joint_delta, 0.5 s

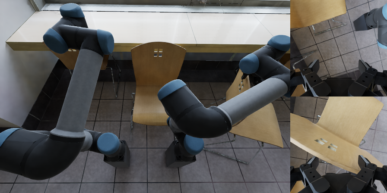R joints -244 -106 100 -95 -94 16, 293 -573 92, 3 -21 -98, -98 -18 0, 85. L joints -192 -109 86 -67 -90 97, 340 316 168, 0 0 -100, -94 34 0, 84. Camera -192 48 684, 55 -1 -83, 0 -100 1

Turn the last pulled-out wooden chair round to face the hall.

R515513493501492552500 L500500500500500500501
